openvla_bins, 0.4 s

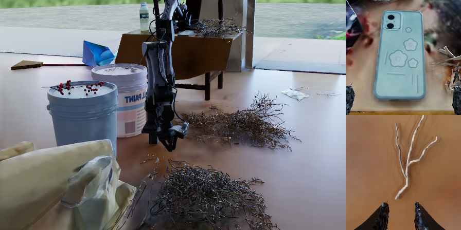R -7 150 1944, 22 95 20, -50 29 -82, 28. L 61 -578 2739, 30 42 86, 93 6 -36, 93. Camera 820, -1 -95 -32

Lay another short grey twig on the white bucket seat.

135 148 127 127 128 128 76 128 128 128 128 128 128 255
